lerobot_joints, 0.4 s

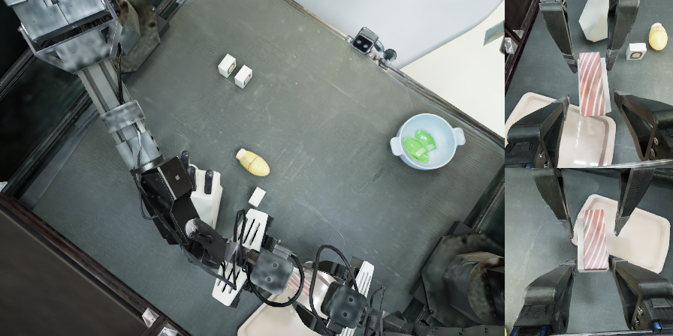R joints -28 30 -9 47 36 -71, 203 113 124, -10 73 -68, 98 19 6, 36. L joints 46 -13 55 -86 23 111, 197 162 121, 19 -76 -62, -98 -20 -6, 56. Camera 159 27 763, -12 -8 -99, -58 81 0
{"right_j1.pos": -28.4, "right_j2.pos": 29.9, "right_j3.pos": -9.1, "right_j4.pos": 47.2, "right_j5.pos": 36.4, "right_j6.pos": -71.0, "right_grip.pos": 59, "left_j1.pos": 46.0, "left_j2.pos": -13.4, "left_j3.pos": 55.1, "left_j4.pos": -85.6, "left_j5.pos": 22.8, "left_j6.pos": 110.5, "left_grip.pos": 91}

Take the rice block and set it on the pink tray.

{"right_j1.pos": -28.4, "right_j2.pos": 29.9, "right_j3.pos": -9.1, "right_j4.pos": 47.2, "right_j5.pos": 36.4, "right_j6.pos": -71.0, "right_grip.pos": 41, "left_j1.pos": 45.4, "left_j2.pos": -13.4, "left_j3.pos": 54.4, "left_j4.pos": -85.9, "left_j5.pos": 22.7, "left_j6.pos": 110.7, "left_grip.pos": 93}
